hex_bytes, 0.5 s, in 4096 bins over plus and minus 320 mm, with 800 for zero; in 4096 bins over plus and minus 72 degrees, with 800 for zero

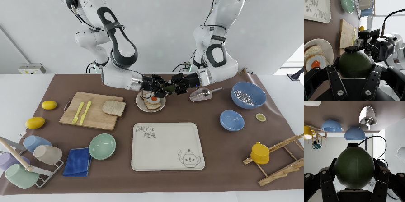R 102 583 509, 92 38 11, -11 0 99, 66. L 90 579 505, -93 34 -11, -34 -94 -4, 65. Camera 795, 1 81 59, 100 -1 0

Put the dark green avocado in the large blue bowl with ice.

87880B5BA7AD85B77A74E7DB78F5748C7817813B76
